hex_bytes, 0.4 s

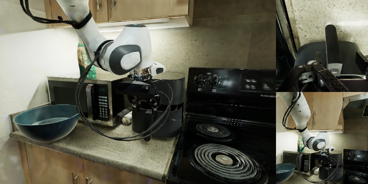R 33 229 640, 12 93 34, -93 -1 37, 64. Camera 406, 0 22 98, 100 0 0

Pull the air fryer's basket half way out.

7FC800809800800800448
